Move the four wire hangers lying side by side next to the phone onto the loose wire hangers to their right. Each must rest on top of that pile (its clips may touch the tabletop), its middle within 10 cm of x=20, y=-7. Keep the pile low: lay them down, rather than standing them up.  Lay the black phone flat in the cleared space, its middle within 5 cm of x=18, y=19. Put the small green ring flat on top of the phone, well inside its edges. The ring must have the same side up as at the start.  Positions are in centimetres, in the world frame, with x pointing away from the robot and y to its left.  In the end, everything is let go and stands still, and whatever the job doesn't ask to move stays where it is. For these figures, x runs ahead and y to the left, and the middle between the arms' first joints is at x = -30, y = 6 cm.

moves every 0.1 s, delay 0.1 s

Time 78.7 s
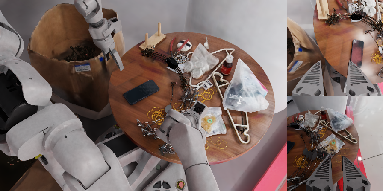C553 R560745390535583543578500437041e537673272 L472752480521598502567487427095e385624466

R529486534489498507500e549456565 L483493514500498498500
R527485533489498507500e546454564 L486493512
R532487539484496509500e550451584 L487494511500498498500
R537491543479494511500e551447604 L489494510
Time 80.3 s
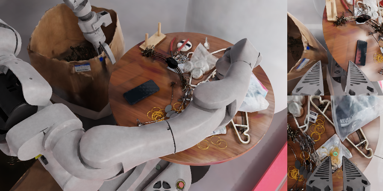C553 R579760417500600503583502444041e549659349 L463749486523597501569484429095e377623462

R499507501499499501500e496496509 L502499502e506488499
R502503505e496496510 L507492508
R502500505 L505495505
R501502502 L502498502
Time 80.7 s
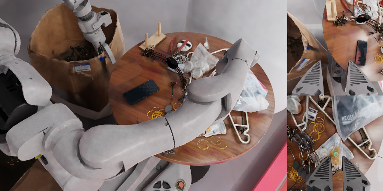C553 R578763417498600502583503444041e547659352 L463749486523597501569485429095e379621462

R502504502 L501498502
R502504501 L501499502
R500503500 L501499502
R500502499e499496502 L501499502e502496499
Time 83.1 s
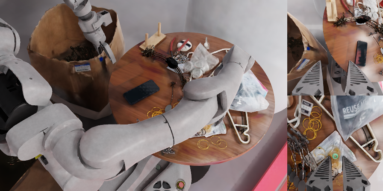C553 R578772416499600501583502444041e546661353 L463749486524597502569485429095e379620462

R498502506
R499503503
R499505501
R499504500
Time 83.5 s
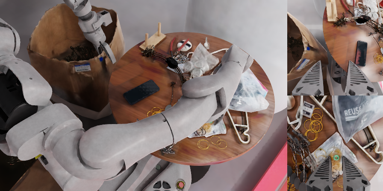C553 R578772417499600502583502445041e546661354 L463749486524597502569485429095e379620462

R499504499
R499503499
R499503499
R499503499
R499503499
R499503499
R499503499
R499503499
R499503499
R499502499
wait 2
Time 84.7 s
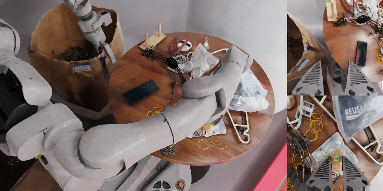C553 R578773417499600502583502445041e546661354 L463749486524597502569485429095e379620462

hold
R500501499500500500495
R499502500500500500495
R500502500500501500495
R499502500500501501495
R500501500500500500495
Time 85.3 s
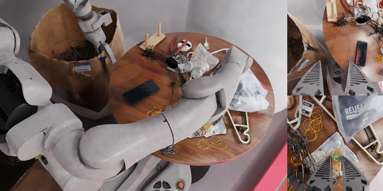C553 R578773417499600503583502444034e546661354 L463749486524597502569485429095e379620462

R499501499499499500495
R500501499499500500495
R499501499500500500495e500494502
R498501499500500501495e502493499
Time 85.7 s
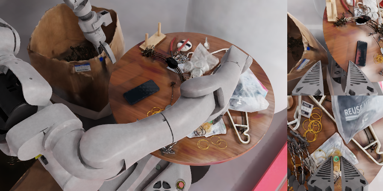C553 R578774417499600502583502444026e545662355 L463749486524597502569485429095e379620462

R499498502500499501495
R498498503500499500495
R498498502500500500495e502498498
R499490501501500500495
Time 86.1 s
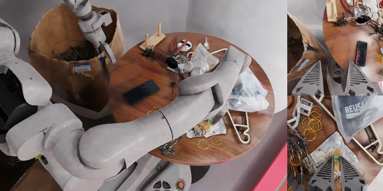C553 R578774417499600502583502444021e546660355 L463749486524597502569485429095e379620462

R499483501502500499495
R502475502502500498507
R503470503503500499500
R503474504
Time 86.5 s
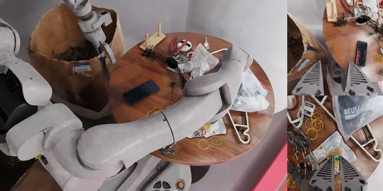C553 R577769416500600503583502445020e549655351 L463749486524597502569485429095e379620462

R503481504
R501489503
R500494502e502494496
R500496501
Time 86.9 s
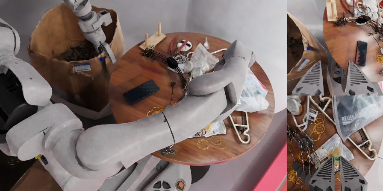C553 R578764417500600504583502444020e550651349 L463749486524597502569485429095e379620462

R499496503e502497497
R499496503
R499497503
R499497502
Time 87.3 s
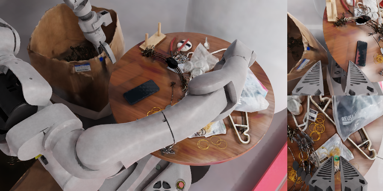C553 R578763417500600504583502444020e550650349 L463749486524597502569485429095e379620462

R499497502e502498496
R499497502
R499498501
R499498501
R499498501
R500498501
R500498501
R499498501
R499498501
R493490505501500499500
R486482508501499499500
R478471515502497499500
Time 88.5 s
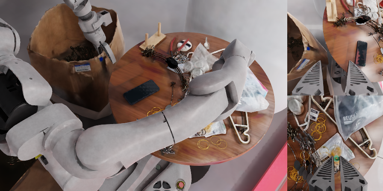C553 R575762417500600504583502445020e550649348 L463749486524597502569485429095e379620462

R472465520502496499500
R469471522501496499500
R470481522501497499500
R469487522501497499500
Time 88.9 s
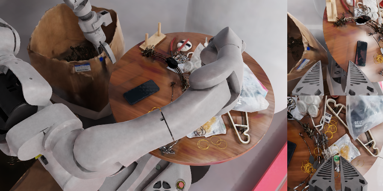C553 R564752423501600505585502448020e550642348 L463749486524597502569485429095e379620462

R481490515
R479494515501497500500e498502505
R473497518502497500500e497504507
R465503517
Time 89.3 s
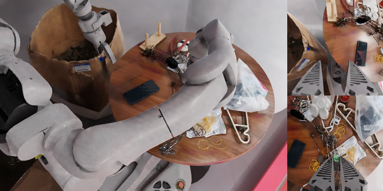C553 R555749430501600507587502451020e548640351 L463749486524597502569485429095e379620462

R476502511
R476501513500497500500
R471501517500497499500
R464501520501497500500
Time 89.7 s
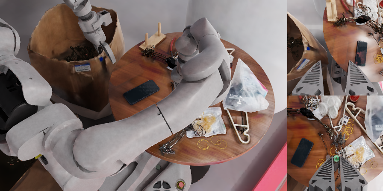C553 R545750435501600507588502453020e546640355 L463749486524597502569485429095e379620462

R475501513
R476502512500498500500
R470502516500498500500
R464502520501497500500
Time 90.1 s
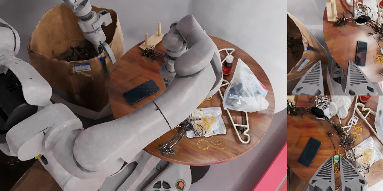C553 R534750440501600508589502455020e543640360 L463749486524597502569485429095e379620462

R477502513
R477504513500498500500
R471506516500498500500
R465508519501497500500
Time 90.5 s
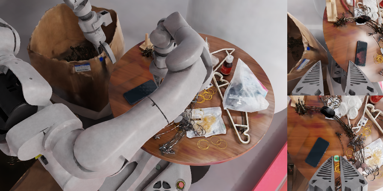C553 R524752446502600508591502458020e539642366 L463749486524597502569485429095e379620462

R476506512
R478510511500498500500
R474515515501498500500
R468518517501497500500e482524515
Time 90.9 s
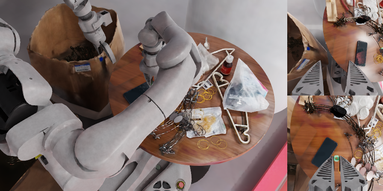C553 R515755451502600509592502460020e533645371 L463749486524597502569485429095e379620462

R472520514501497500500e482526513
R478522509500497500500
R484516507
R487514505
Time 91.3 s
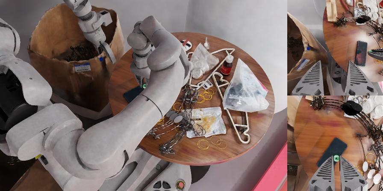C553 R506763456502599510593502464020e527653376 L463749486524597502569485429095e379620462

R491514503
R495512502
R497510502
R498509502e497513500
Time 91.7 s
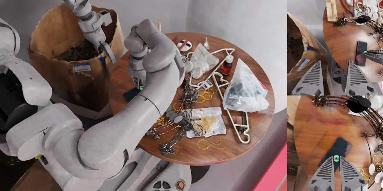C553 R503767457502599510593502464020e524657377 L463749486524597502569485429095e379620462

R498508501e497513499
R499507498
R500505499
R500504501
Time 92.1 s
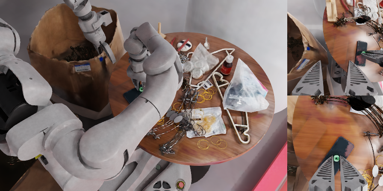C553 R502770458502599510593502464020e523661377 L463749486524597502569485429095e379620462

R499504500
R498504500
R499504500
R499503500
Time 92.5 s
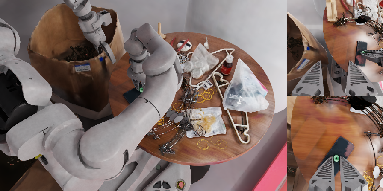C553 R503772458502599510593502464020e523662377 L463749486524597502569485429095e379620462

R499502499
hold
hold
R499500500500499501525
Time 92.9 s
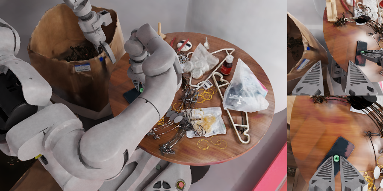C553 R503772458502599510593502464020e523662377 L463749486524597502569485429095e379620462

R499500500500499501525
R500500500500500500516
hold
hold
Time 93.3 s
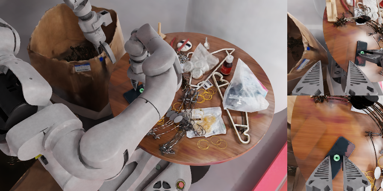C553 R502772458501599510594503465044e523662377 L463749486524597502569485429095e379620462

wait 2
R500492499
R500483498502500499500
R500469498505500499500
R502461496506500498500
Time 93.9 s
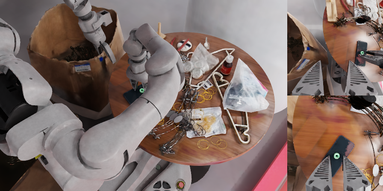C553 R501769456502599511594502465044e526659375 L463749486524597502569485429095e379620462

R505460495505501498500
R505463494505501498500
R504473496504500498500
R503480498503500499500e507474493
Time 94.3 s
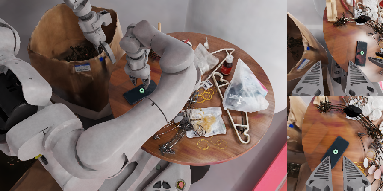C553 R502756453504598517594502465044e534649370 L463749486524597502569485429095e379620462

R502488500e502481497
R502492504
R500496503
R500497502
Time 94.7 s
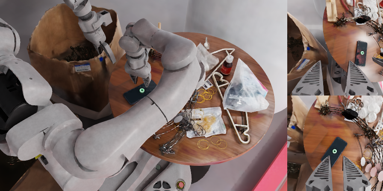C553 R502753453505598519594502465044e536643368 L463749486524597502569485429095e379620462

R499497502
R499497502
R499497502
R500497502
R500497502
R500498502
R500498501
R499498501
R500498501
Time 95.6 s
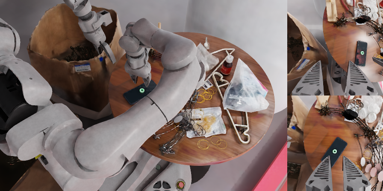C553 R502753453505598519594502465044e536643368 L463749486524597502569485429095e379620462

R500499501
R499499501
R499498501
R500498501
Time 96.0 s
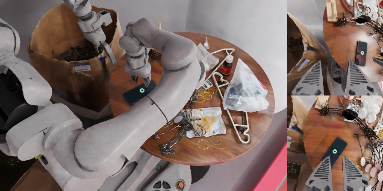C553 R502753453505598519594502465044e536643368 L463749486524597502569485429095e379620462

R500499501
R500499501
R500498501
R500498501
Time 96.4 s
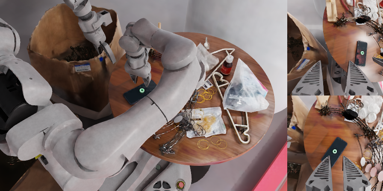C553 R502753453505598519594502465044e536643368 L463749486524597502569485429095e379620462

R500499501
hold
R500499501
R500499501
R500499501
R500499501
done
